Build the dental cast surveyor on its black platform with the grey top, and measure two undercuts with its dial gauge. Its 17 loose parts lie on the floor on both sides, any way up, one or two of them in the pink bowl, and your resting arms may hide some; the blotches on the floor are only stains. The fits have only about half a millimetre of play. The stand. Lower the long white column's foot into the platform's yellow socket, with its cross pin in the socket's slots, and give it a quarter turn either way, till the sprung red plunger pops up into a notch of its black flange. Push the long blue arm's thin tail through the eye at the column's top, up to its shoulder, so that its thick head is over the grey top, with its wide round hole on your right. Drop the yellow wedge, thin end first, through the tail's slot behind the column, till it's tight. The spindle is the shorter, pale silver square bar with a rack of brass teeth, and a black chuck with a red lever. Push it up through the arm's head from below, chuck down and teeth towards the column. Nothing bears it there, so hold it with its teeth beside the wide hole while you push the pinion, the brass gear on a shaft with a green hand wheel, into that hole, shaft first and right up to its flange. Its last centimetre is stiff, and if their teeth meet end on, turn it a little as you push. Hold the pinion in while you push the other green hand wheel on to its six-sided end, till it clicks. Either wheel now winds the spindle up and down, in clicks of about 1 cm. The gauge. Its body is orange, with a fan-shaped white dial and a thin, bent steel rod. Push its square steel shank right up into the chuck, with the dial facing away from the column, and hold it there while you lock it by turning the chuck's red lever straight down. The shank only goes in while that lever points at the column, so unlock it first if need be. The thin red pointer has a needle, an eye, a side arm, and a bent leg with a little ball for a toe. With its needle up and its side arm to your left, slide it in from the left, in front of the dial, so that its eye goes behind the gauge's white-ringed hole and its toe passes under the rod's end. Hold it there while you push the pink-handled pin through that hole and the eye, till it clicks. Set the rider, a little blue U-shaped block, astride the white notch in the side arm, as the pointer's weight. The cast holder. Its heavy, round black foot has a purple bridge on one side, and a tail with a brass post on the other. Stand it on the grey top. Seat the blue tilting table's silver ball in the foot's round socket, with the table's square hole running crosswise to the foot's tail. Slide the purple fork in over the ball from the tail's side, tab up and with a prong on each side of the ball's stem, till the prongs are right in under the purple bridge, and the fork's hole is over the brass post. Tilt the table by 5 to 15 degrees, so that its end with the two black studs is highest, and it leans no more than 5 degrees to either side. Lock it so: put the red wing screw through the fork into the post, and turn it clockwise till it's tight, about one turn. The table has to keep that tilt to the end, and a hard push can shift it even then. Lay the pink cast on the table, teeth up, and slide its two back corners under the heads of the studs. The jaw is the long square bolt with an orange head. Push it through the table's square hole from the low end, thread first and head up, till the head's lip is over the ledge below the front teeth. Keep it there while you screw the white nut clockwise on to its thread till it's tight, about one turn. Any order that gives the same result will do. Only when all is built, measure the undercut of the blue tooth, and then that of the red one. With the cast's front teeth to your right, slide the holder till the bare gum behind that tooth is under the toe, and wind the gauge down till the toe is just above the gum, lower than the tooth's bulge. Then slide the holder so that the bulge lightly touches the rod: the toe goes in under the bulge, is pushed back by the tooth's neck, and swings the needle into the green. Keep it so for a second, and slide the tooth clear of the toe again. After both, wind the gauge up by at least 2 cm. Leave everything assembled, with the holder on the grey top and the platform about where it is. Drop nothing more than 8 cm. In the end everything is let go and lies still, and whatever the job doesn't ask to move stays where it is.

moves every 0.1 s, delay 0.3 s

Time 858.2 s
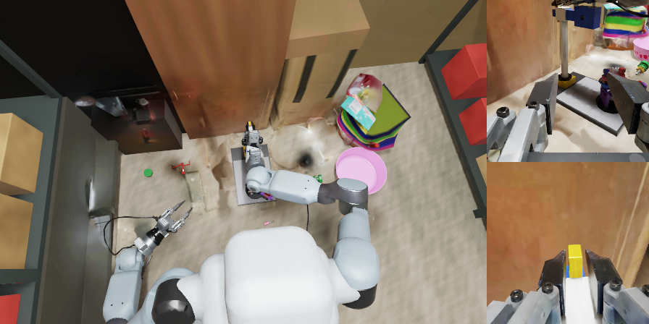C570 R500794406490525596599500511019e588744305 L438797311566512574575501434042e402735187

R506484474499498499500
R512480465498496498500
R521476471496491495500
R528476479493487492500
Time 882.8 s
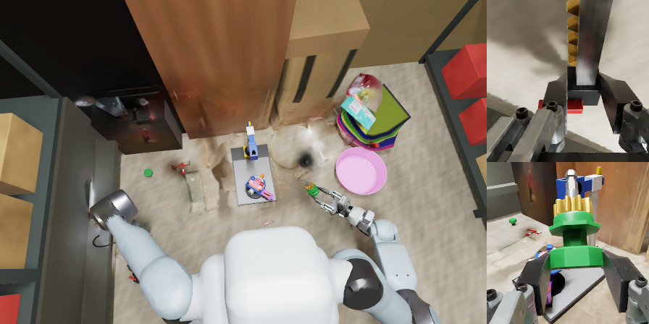C570 R566798326420518557558499581042e620738207 L372863239479583448593500463026e396712290

L526489525506504492490e487475490
L529496527506504492490
L520497519504503494490
L519497520504503494490e494490494
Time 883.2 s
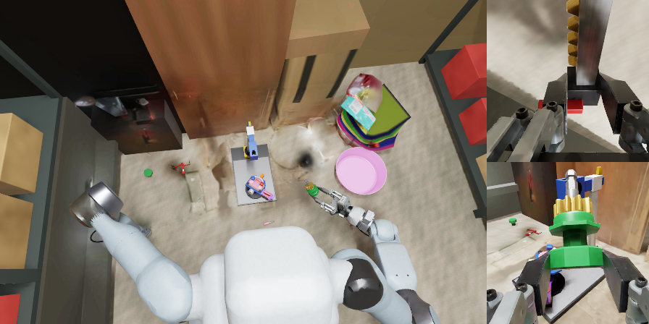C570 R566798326420518557558499581042e620738207 L378851246483587454591496458026e391697291

L522496523505503493490e493489492
L528496528506503492490
L519497520504503495490
L519497518504503494490
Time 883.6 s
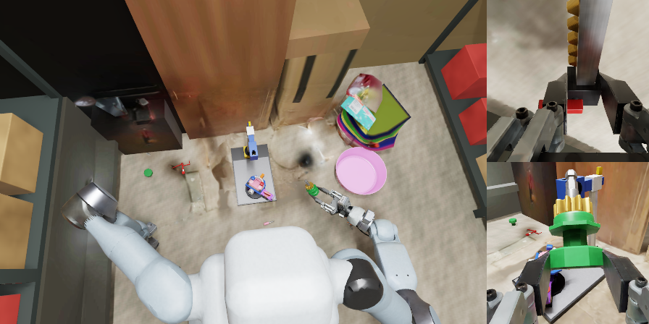C570 R566798326420518557558499581042e620738207 L386850254489591461587491452026e389692289

L524496523505504492490e496492495
L525496526506504493490e496492495
L519497519504502495490
L516497515503502495490
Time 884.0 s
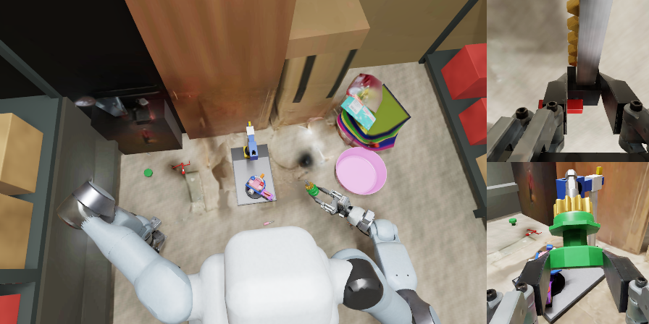C570 R566798326420518557558499581042e620738207 L394849263495595468584486447026e389689288

L514497515503503495490
L514497515503503496490
L512498512503502497490
L511498509502501497490
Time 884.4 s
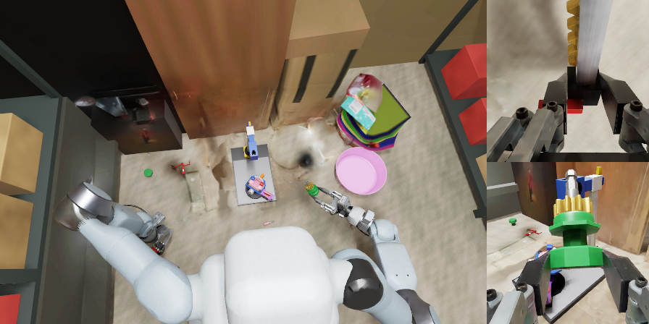C570 R566798326420518557558499581042e620738207 L401848270501596474580483443026e388687287

L509498507501501498490
L507498507502501498490
L507498507502501498490
L507498506501501498490
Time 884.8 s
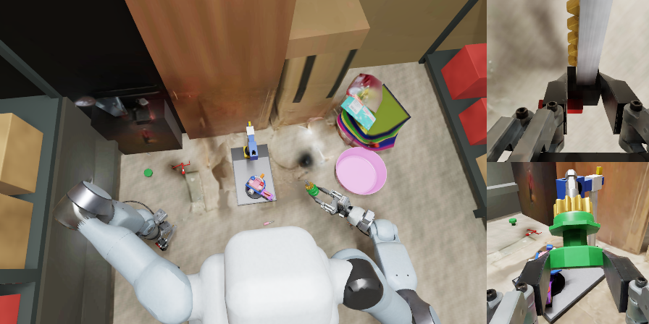C570 R566798326420518557558499581042e620738207 L405847274505597477578482440026e388686288

L508498506
L505498505501501499490
L503499503
L502499501
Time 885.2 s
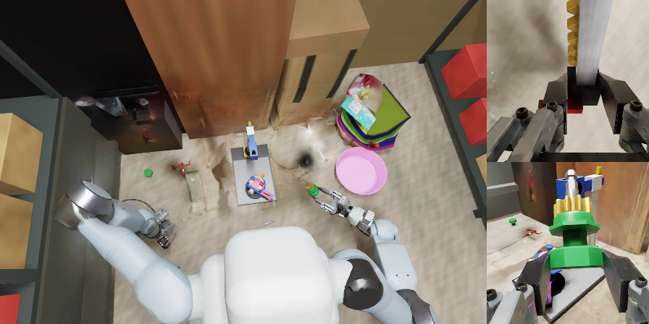C570 R566798326420518557558499581042e620738207 L407847276506597478577481439026e388686288

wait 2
L503501506501500499490e501501501
L510505524504502496490e504504505
L520510549508505493490e509510511
L532513572511508491490e514516515
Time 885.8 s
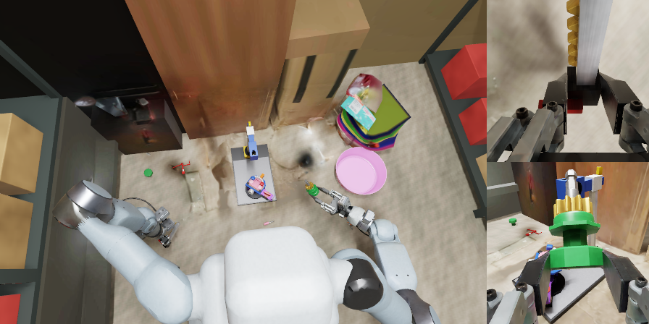C570 R566798326420518557558499581042e620738207 L408847278507598479576481438026e389686288

L546513588514510487490e518521518
L562510598516511484490e522527520
L574505601516513482490e526532520
L588498599517514480490e529536519
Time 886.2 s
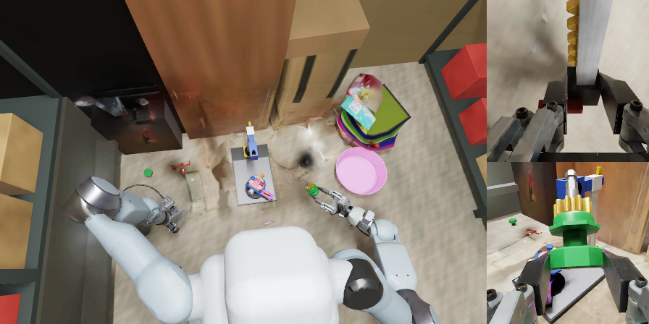C570 R566798326420518557558499581042e620738207 L418851299518598490568481430026e393691293

L595490592517514478490e532539516
L596483579516514478490e533541512
L591479566515513479490e534542508
L584477553514511480490e534541505
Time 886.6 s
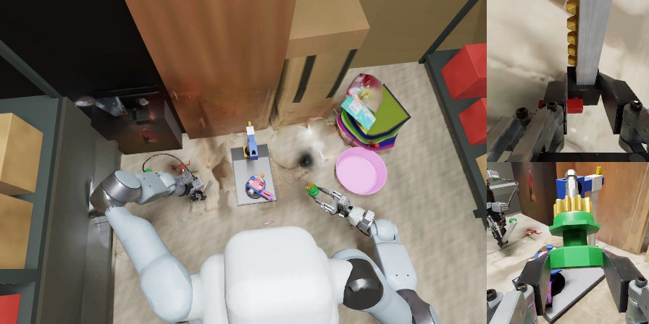C570 R566798326420518557558499581042e620738207 L451851338544589506547482414026e404703300

L572478541512509482490e534539501
L558480529510508484490e532535498
L545484521509506486490e528531496
L532490513507504490490e523525495
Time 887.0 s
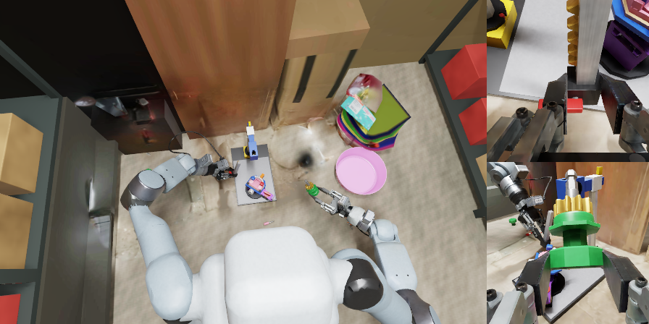C570 R566798326420518557558499581042e620738207 L487842361571570511524490404026e417719304

L521494507504502493490e516517496
L512496505502501496490e509510497
L504498503e503504499
L501499502
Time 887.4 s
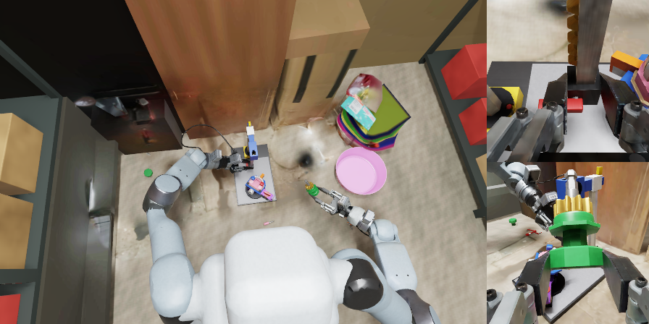C570 R566798326420518557558499581042e620738207 L505836368583555511514498401026e428730303

hold
hold
L502499499
L502499499
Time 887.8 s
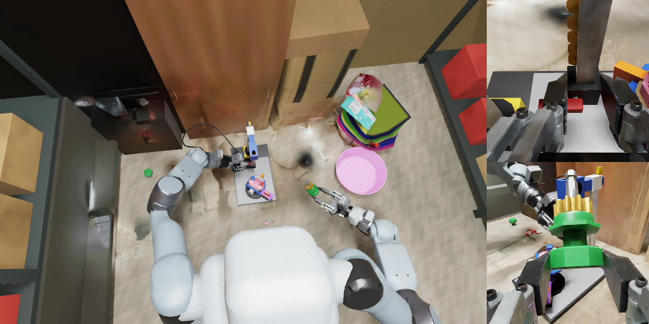C570 R566798326420518557558499581042e620738207 L506836369584553511514499401026e430733302

hold
hold
hold
R495504502502499500490e494508502
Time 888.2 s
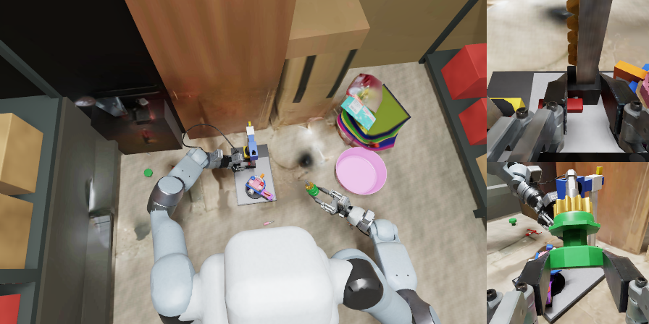C570 R566798326420518557558499581042e619739207 L507836368584553511513499401026e430733302

R479515507506497500490e478528510
R455526515511494501490e461548523
R434528521513490503490e451556537
R428522523512489503490e452549542
R446511519508492502490e466531533
R476503510503497501490e485512516
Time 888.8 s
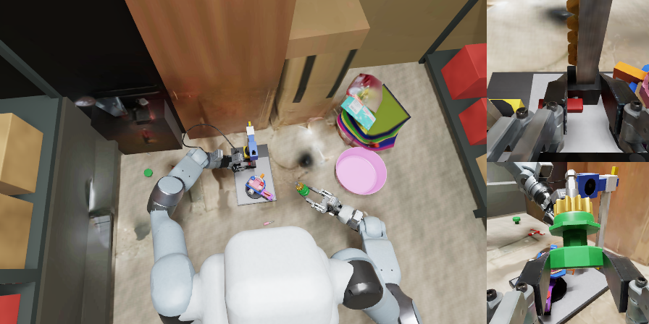C570 R554806329416512553552490585042e610750212 L507836368584553511513499401026e430733302

R496501503
hold
hold
hold
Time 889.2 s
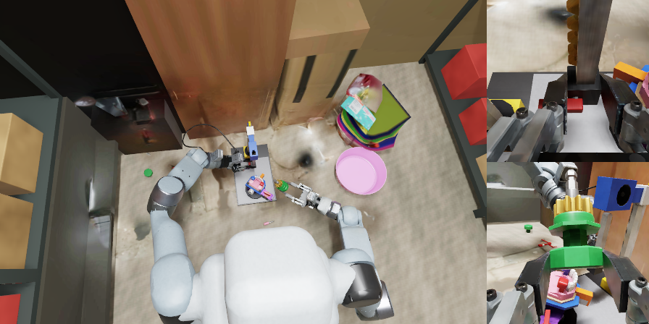C570 R536811334411506546544483588042e598762223 L507836368584553511513499401026e429733302

L499499498502499500490
L498498496505499500490
L499498495503501500490
L502498497
L502498500
hold
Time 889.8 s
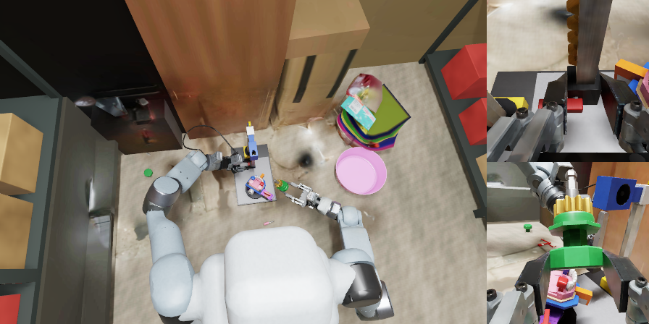C570 R536811334411506546544483588042e598762223 L506836368584552514515503401026e427731302

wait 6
L500498500
L500495500
L500494500
L499494500
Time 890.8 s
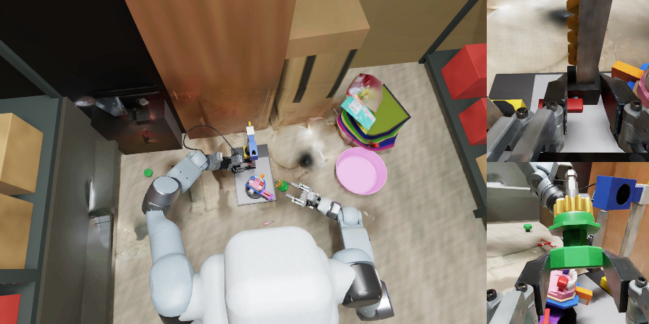C570 R536811334411506546544483588042e598762222 L506835367584552513514503401026e426731302

L500494499
L500494500
L501497499
Le496502496
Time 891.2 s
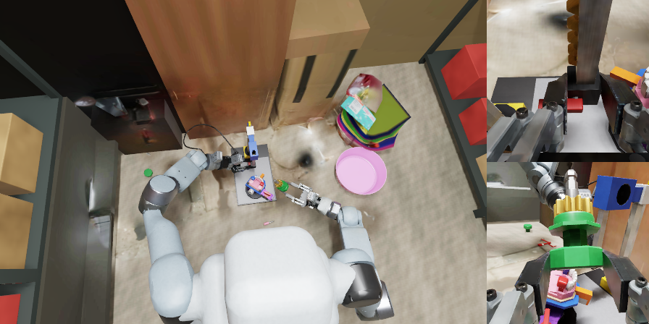C570 R536811334411506546544483588042e598762222 L506833367584552513514503401026e424729302

Le496503496
hold
L500501498
L500501498
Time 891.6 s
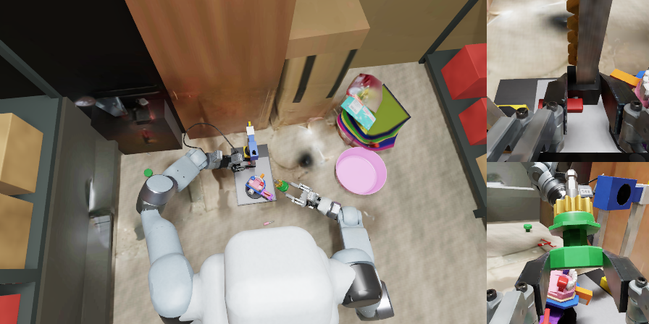C570 R536811334411506546544483588042e598762222 L506831368584552513514503401026e423728302

L500502499
hold
hold
L500502499
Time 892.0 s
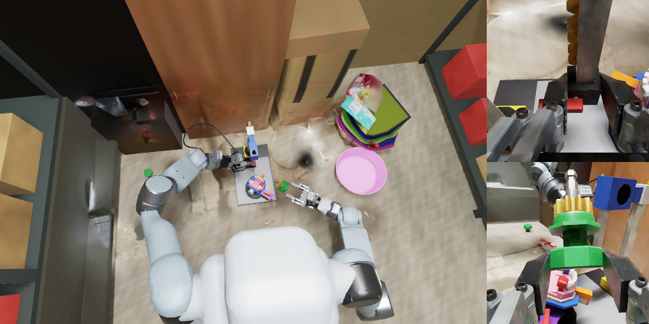C570 R536811334411506546544483588042e598762222 L507831368584552513514503401026e422728302

L500501499
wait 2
L500492499
L500482500500499500490
L502475500
L503475500
L503484499
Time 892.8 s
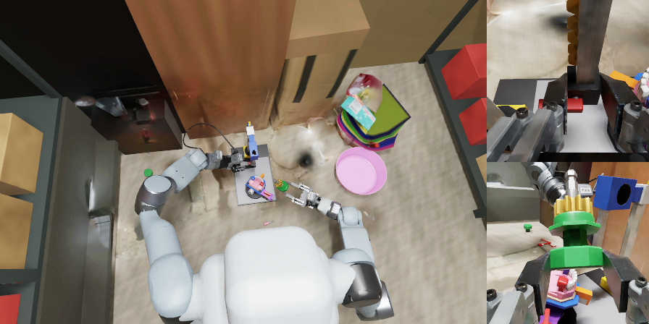C570 R536811334411506546544483588042e598762222 L506829367584552514515503401026e421727302

L502494500
hold
hold
hold
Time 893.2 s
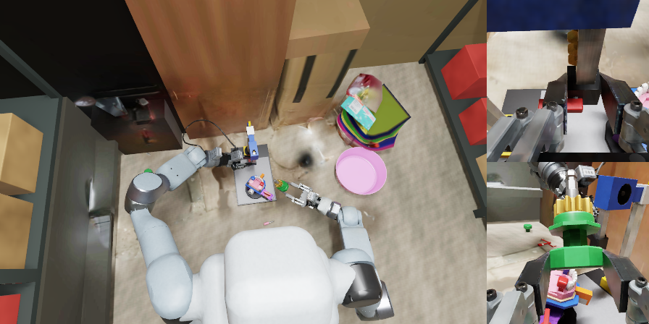C570 R536811334411506546544483588042e598762222 L507822368584552514515503401026e415721302

L500492500
L500484500
L501479500500499500490
L502479500
L502483499
L504484501
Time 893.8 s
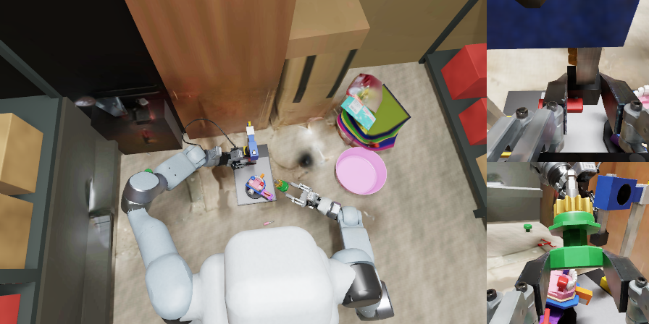C570 R536811334411506546544483588042e598762222 L506819367584553515515503401026e413718302

L502494500
L501498500
L501498501
hold
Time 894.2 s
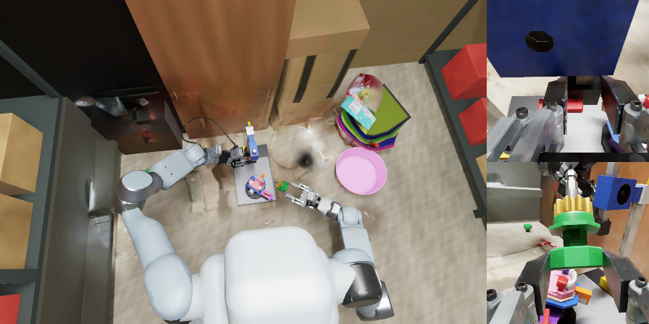C570 R536811334411506546544483588042e598762223 L507814367584553515516503401026e410715302

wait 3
R513489514500497493490
R526478528500494485490
R529470536503494483490
R521473532503495485490
R514481522501496488490
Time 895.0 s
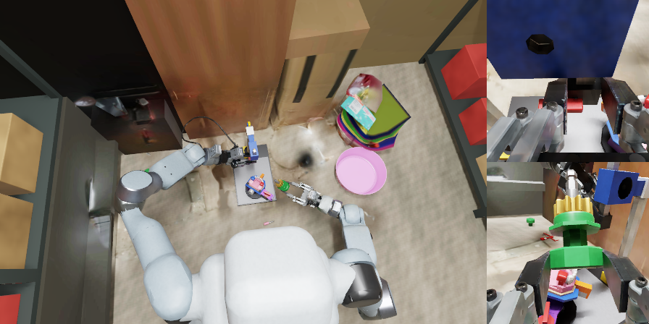C570 R539810337411513543540482590042e601760224 L507813367584553515516503401026e410714302

R511482525501495486490
R510483530501493483490
R503482534502493482490
R497486533501493482490
